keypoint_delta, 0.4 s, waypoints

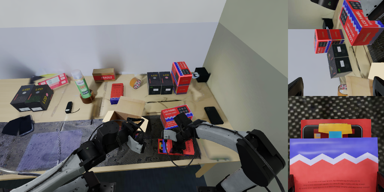R 151 772 333, -42 91 2, 6 0 100, 85. L -21 562 328, 71 32 63, -17 94 -28, 74. Camera 810, -1 73 68, 100 1 0

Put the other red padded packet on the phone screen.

R499497500497499513496498492 L500500500499504499501496501
